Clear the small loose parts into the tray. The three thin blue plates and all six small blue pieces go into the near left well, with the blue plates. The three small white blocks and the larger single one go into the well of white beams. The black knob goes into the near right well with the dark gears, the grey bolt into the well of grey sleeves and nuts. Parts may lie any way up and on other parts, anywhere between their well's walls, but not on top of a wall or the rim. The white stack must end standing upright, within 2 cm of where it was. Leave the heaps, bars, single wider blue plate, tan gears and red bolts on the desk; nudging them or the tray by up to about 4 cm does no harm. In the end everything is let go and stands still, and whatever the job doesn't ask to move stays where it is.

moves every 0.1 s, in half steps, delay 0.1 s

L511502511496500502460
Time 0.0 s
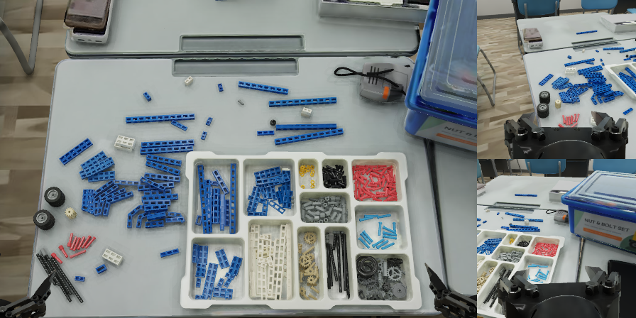C567 R580716302477558578596500528088e589664155 L424717300527556579595498469089e422671156

L522506522494500502460
L554506552488502503460
L575514572482502505460e295468619
L605514594477506506469
L617536597467506512481e238424818
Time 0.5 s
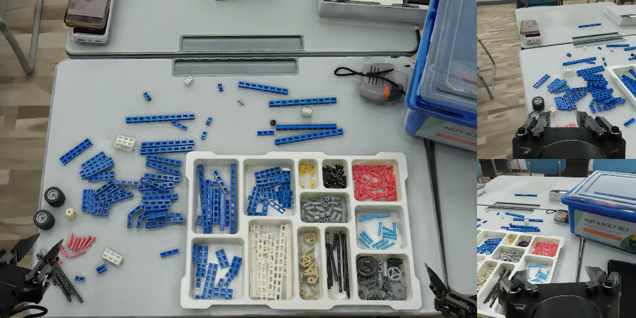C567 R580716302477558578596500528088e589664155 L432718312524563574596496472031e405673170

L624546607459506517494e311452887
L616552613452504523500e395466913
L603556624450502530500e467464921
L600560640443502538500e520432939
L605558660441504544500e569410946
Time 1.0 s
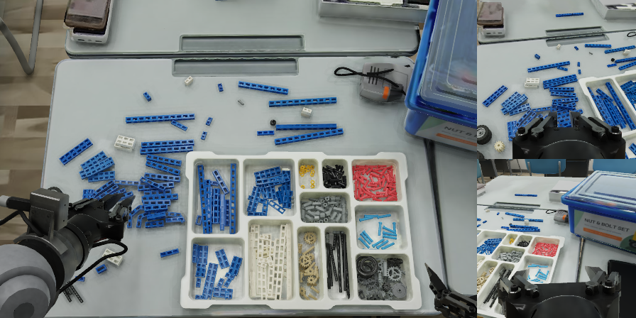C567 R580716302477558578596500528088e589664155 L460723330531573561594485470019e379671222

L611554679438506550500e617372950
L599548680444506552500e642346914
L583540681452508555500e661318869
L543524656468506552500e642324783
L505512629483500543500e612348691
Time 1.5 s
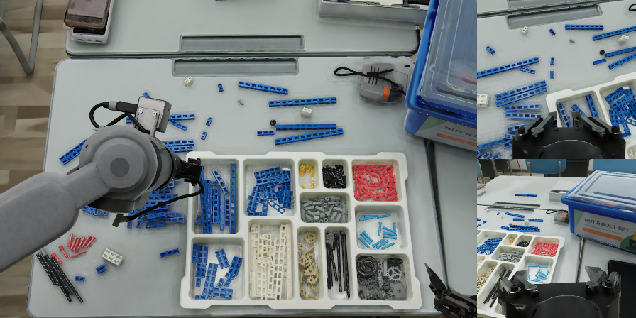C567 R580716302477558578596500528088e589664155 L487737351523593529594486469019e393665276

L479496589498496526500e562406591
L477498534501498510500
L492504501
hold
hold
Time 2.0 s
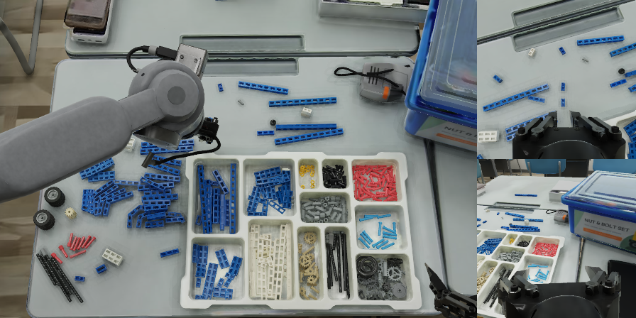C567 R580716302477558578596500528088e589664155 L484737362512595528596497471019e405649296

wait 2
L502506506
L505510510
L505520512e513478515
L503528510e515472517
L497528512
L497530512
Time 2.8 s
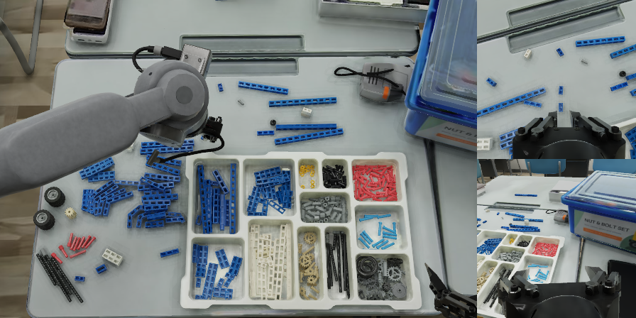C567 R580716302477558578596500528088e589664155 L486741365512595528595496470019e407646298

L500526506e513482513
L498520504e513470515
L495508508
L498508506
L500506500502498500482
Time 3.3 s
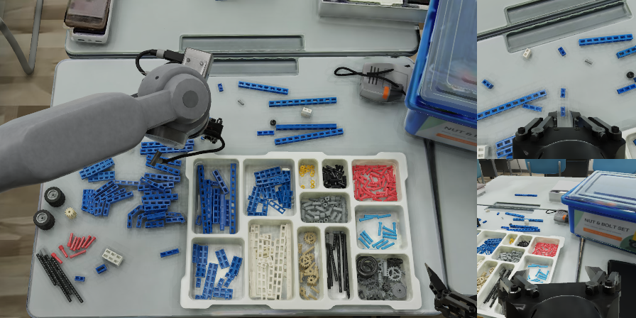C567 R580716302477558578596500528088e589664155 L486745366512595528595497470019e410643300

L500504500502498500482e509466511
L500504498500500500490e509466511
L494502498
L496502500
L496502498
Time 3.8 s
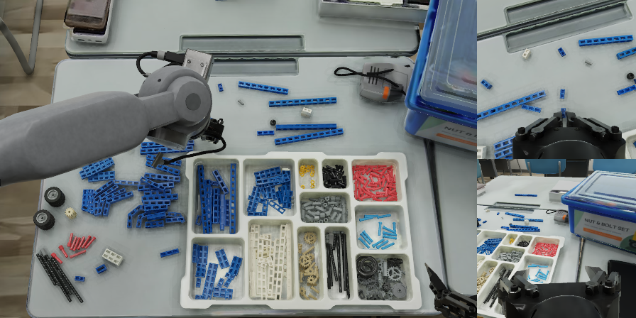C567 R580716302477558578596500528088e589664155 L486746366512595529596497471005e411638302

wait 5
L500486500
L500468500
L502448502
L504436504e498446504
L506458504e502456504
L501480508
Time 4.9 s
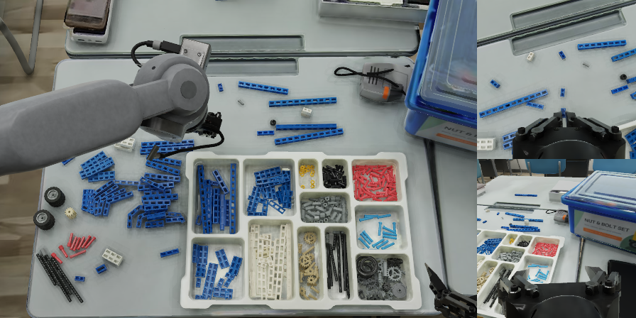C567 R580716302477558578596500528088e589664155 L485736366512595529596497471005e409633301

hold
L506498500
L506498500
L504498500
L504498500
L504498500
L504498502
L504498502
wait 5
L503488488500504500497
L504478474498508500496
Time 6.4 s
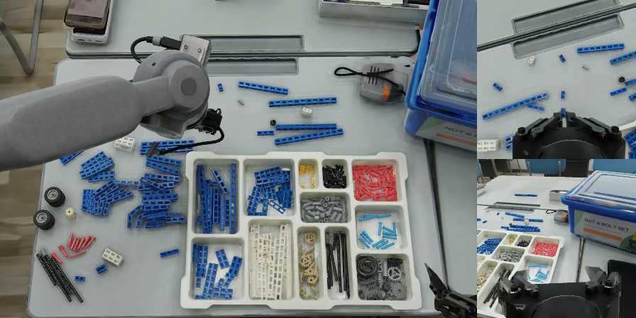C567 R580716302477558578596500528088e589664155 L486735365512595528595497470005e409630301

L505480438496516502496
L507490410496522502496e475464484
L509500376494532504496e471464482
L506500360494536504496
L511502350492538503496
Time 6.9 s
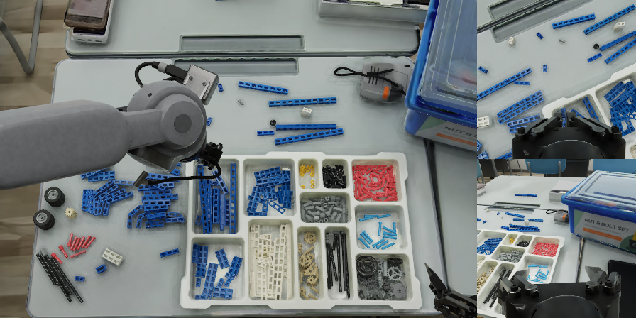C567 R580716302477558578596500528088e589664155 L487733343515596522587497451005e404624298

L513502349492538503496
L512504365494534504496e494472494
L507506380496530504496e506468500
L502516416498522504496
L502528440496514504496
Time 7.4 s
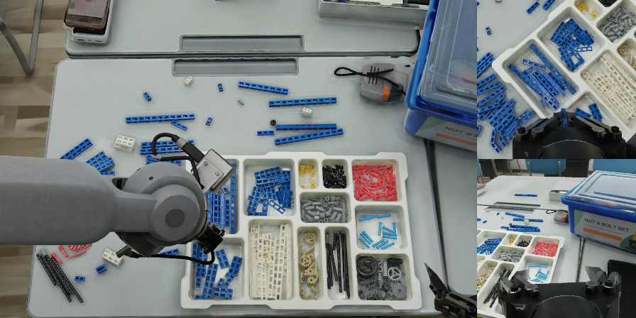C567 R580716302477558578596500528088e589664155 L490734314517598514571497430005e402620296

L500536470498506502496e525492516
L499538486e529486518
L494528498
L494518500
L498510500e512488507
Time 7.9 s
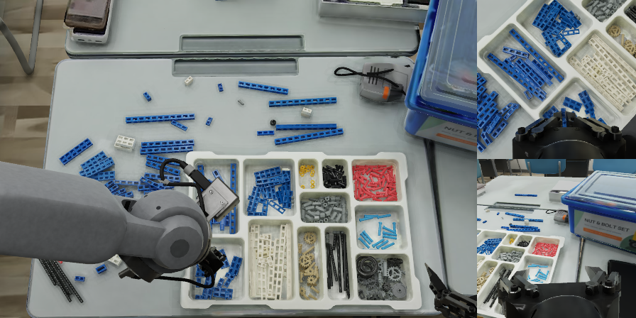C567 R580716302477558578596500528088e589664155 L490741310517598512569497428005e406619299

L498506498e512486505
L496500502
hold
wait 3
L498500498498500500514
L500500498498500500514
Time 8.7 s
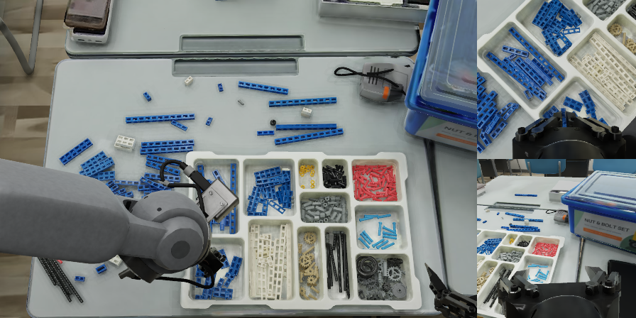C567 R580716302477558578596500528088e589664155 L490741310517598512569497428006e407617299

L498492502500500500511e516470505
L500484502e518458503
L496468504
L496456500500504500500
L482462503502516498500
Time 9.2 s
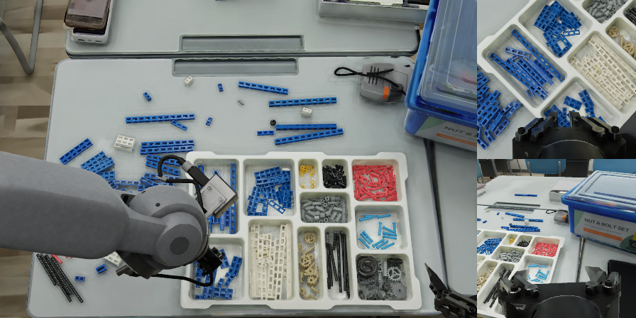C567 R580716302477558578596500528088e589664155 L490737310517598511569496428017e408611298

L469472506506526496500e472450468
L442490504506540494500e452452448
L421496506507554492500
L417512504502548494500
L429520505502540494500e473470462
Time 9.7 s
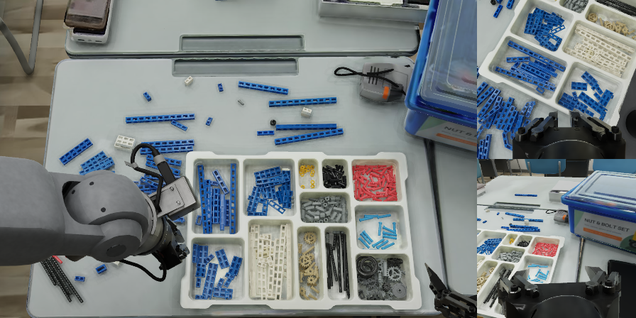C567 R580716302477558578596500528088e589664155 L479733311527596508539497408017e397602288

L455520507502524496500e505468490
L467518506500510500500
L490510503
L494504504
hold
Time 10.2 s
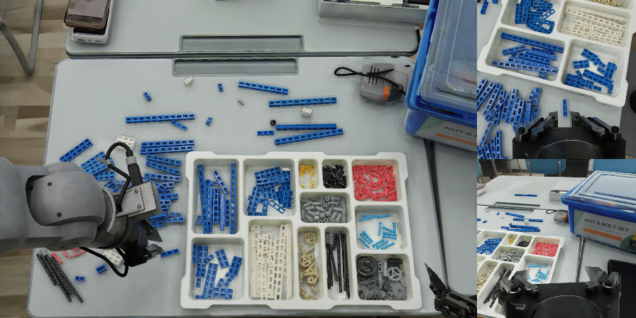C567 R580716302477558578596500528088e589664155 L471736312530595504524497403017e395598284

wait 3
L500506496
L501512492
L505522492
L507528492e526504526
L508530499e532504530
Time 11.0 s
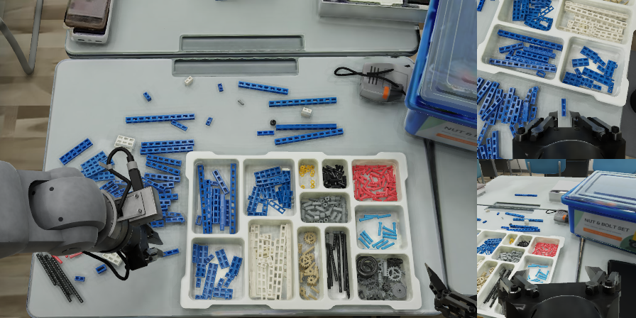C567 R580716302477558578596500528088e589664155 L472740311531595504524497403017e396600286

L504532500
L506526500
L506520500
L506510502
L504508500
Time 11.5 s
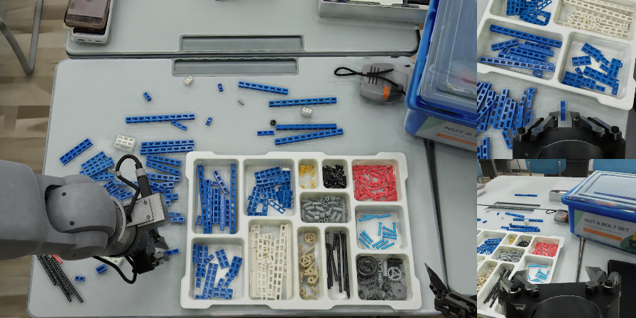C567 R580716302477558578596500528088e589664155 L472745311530595504524497403017e400602291

L500500500
L500500500
hold
hold
hold
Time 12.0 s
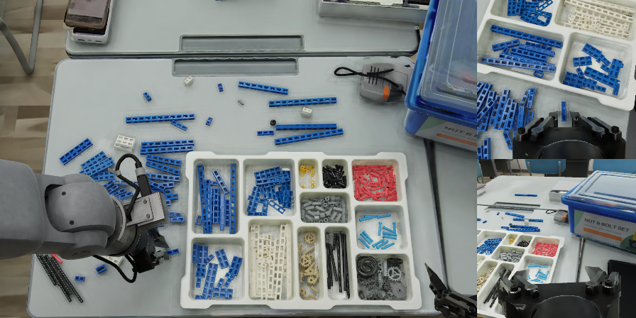C567 R580716302477558578596500528088e589664155 L472745311531595504524497403017e400602291

hold
L502502500
L504502498
L502504498500498502484
L500504498500498502484
L502502494500500500490
L502502496e508494505
L502502496e508494505
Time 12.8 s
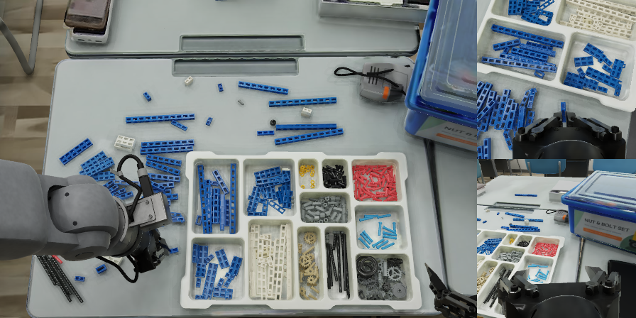C567 R580716302477558578596500528088e589664155 L473746312530595505524498403005e401602291

L498502496
L498500496
L498500496
L498502496
L498502496
L498502496
L498502496
L498502496
L498500496
L498500496
L498486496
L500470496
L502450500
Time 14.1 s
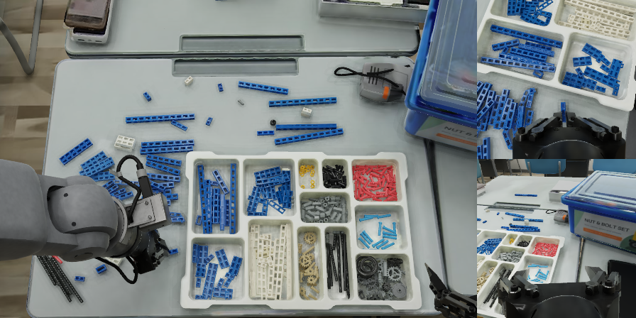C567 R580716302477558578596500528088e589664155 L472744311530595505524497403005e401601291

L502440500
L504460502
L504484502
L502498498
hold
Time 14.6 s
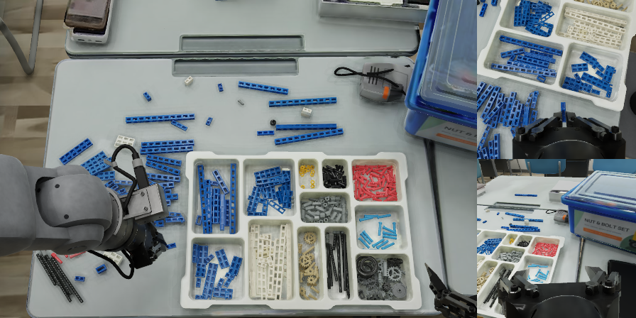C567 R580716302477558578596500528088e589664155 L472736311530595505524497403005e400595287

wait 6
L512488495500498500496
L525476490500494500496
L556482476500490500496
L579494466500486500496e551506542
L575514459498490498496e558516550
L556526468500492498496
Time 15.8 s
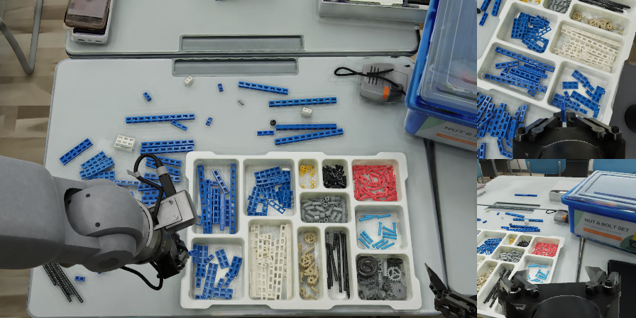C567 R580716302477558578596500528088e589664155 L485734306529595509534498406005e405596292

L528536480
L513540487
L502532498
L498522502e517508513
L498512502e516498507
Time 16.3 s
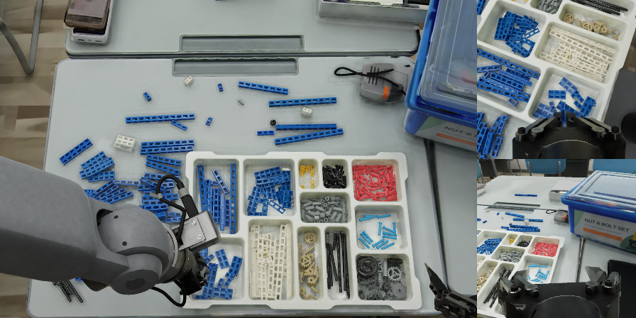C567 R580716302477558578596500528088e589664155 L489741304530595509537497407005e411601298

L498506502
hold
hold
hold
L500500502500500500516
L500498500500500500516
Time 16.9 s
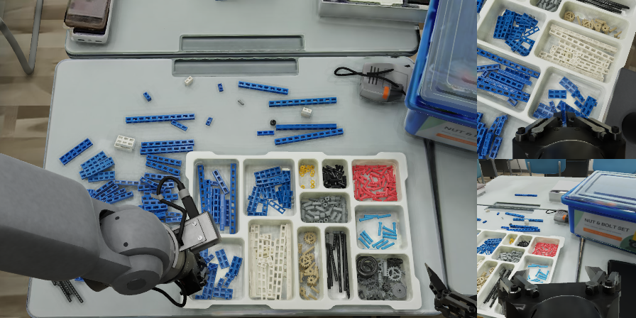C567 R580716302477558578596500528088e589664155 L489742304529595509537497407007e413601298

L498492500500500500513
L498484500
L496468498
L496456498
L474462502498498506500
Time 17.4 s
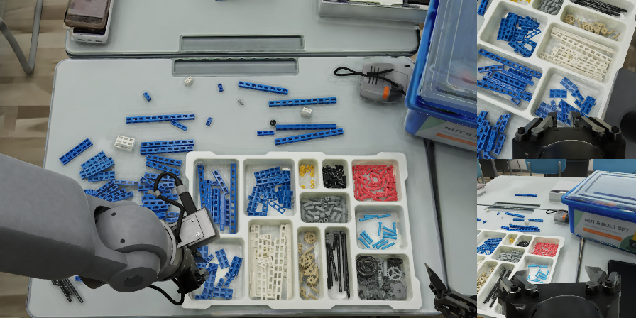C567 R580716302477558578596500528088e589664155 L488736304529595509537497407019e411597296

L452476502495496510500e492456473
L413490504493494514500
L383496503493490520500
L365500506490488521500
L363500508490488521500e493456465
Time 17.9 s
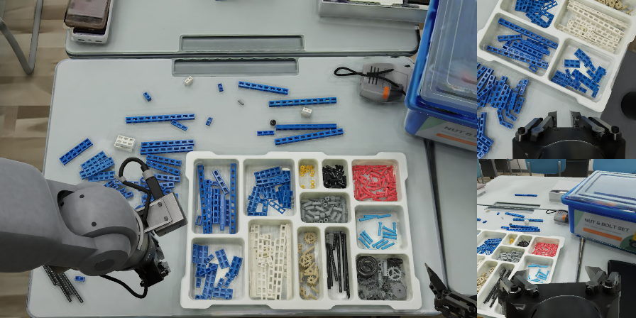C567 R580716302477558578596500528088e589664155 L467733304516599503542496409019e407588288

L379508511493488520500e511462483
L399514511493492518500
L437518505495494510500
L464518503498496506500
L484512499e535488515
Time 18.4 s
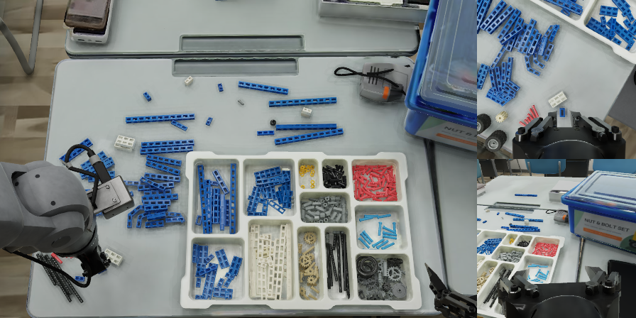C567 R580716302477558578596500528088e589664155 L447735306505600499549496413019e407583285

L494504500e535484513
L494500502
hold
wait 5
L496506496
L493510491
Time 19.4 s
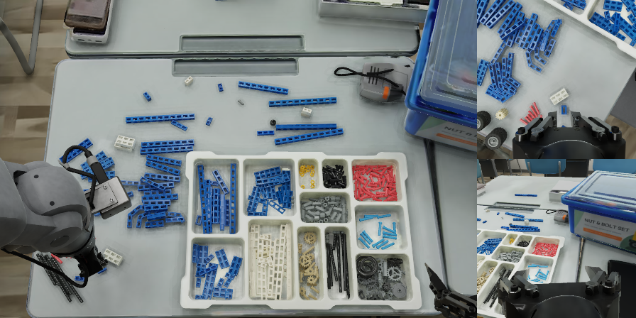C567 R580716302477558578596500528088e589664155 L446737305504600498549496413019e411582287

L493518489e521502516
L497526490500502500500e526506522
L494528494
L498530498
L500524500
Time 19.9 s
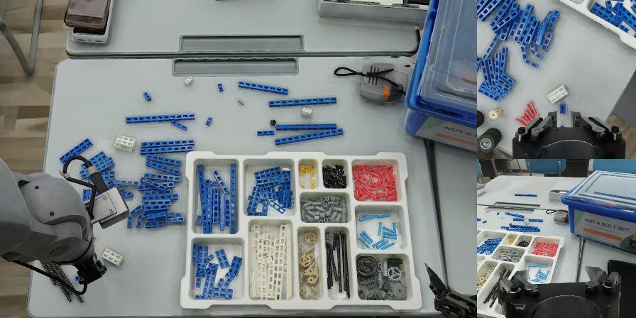C567 R580716302477558578596500528088e589664155 L444743304504600498548497413019e414584291

L502518500
L504508502
L504504502e514498505
L504502502500500498481e514496505
L500502500500500500481
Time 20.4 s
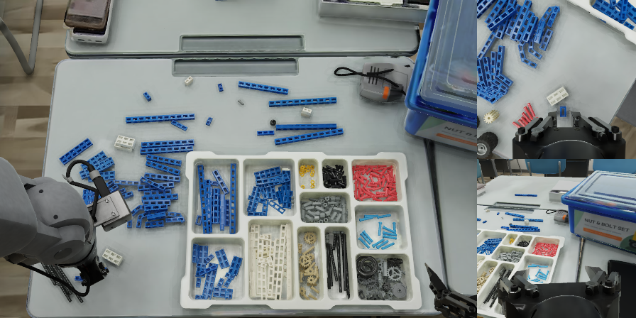C567 R580716302477558578596500528088e589664155 L445745304504600498548496413013e415586293

L498500500500500500489
L500500500500500500494
L500484498500500500494
L502470500500500500494
L502454500
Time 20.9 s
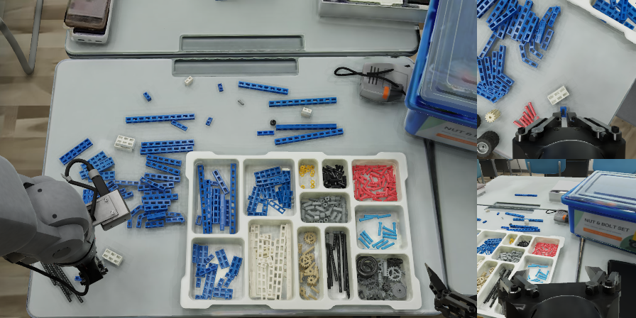C567 R580716302477558578596500528088e589664155 L444743304504600498548496413007e416584292

L502446498
L500464498
L500486500
L500498496
hold
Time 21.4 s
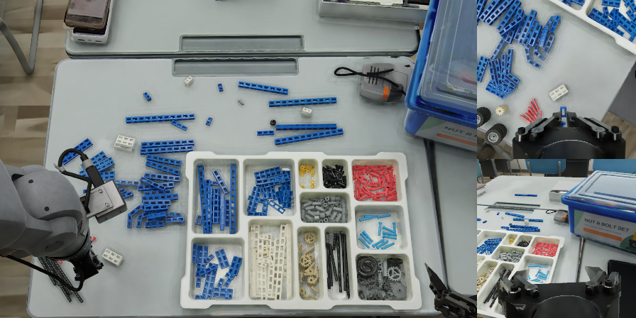C567 R580716302477558578596500528088e589664155 L444736304504600498548497413007e416578287

hold
L516488497502504496494
L532478496502510494494
L575482495507520486494
L607490496509530481494
L635498486508538475494
L650500485508542473494
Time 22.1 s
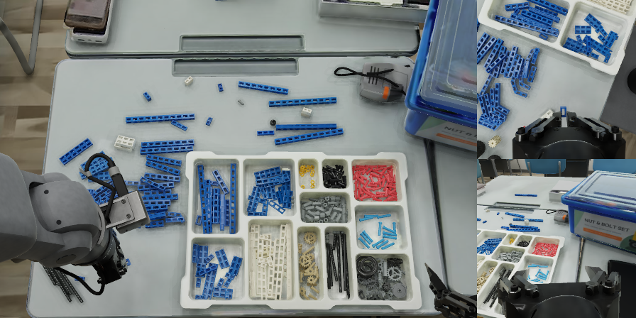C567 R580716302477558578596500528088e589664155 L463733304517599503530497405007e418579289

L648502485506540472494e505544534
L640502484504538474494e501552536
L605512492501528480494
L577522496499520484494
L536532499499508492494
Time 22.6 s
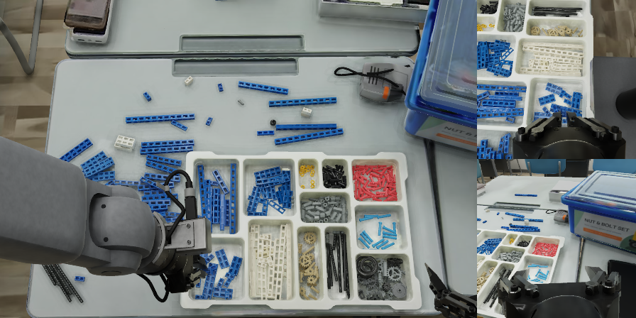C567 R580716302477558578596500528088e589664155 L492735301536593498501498400007e420588296

L512538499
L504530500e493536514
L502520500e489528507
L504506502
hold
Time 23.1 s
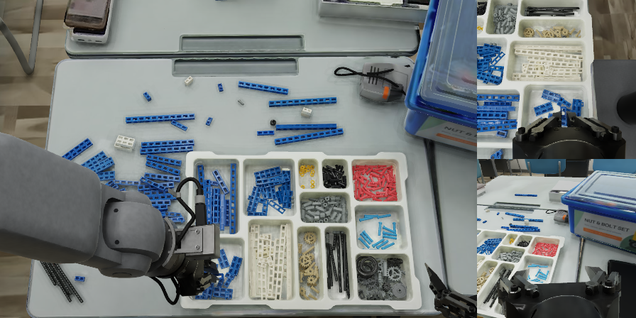C567 R580716302477558578596500528088e589664155 L494741300537593497500497400007e421595300

hold
hold
L502498502502502500519
L500498502500502500519
L500490500500500500516
L500484502500500500506
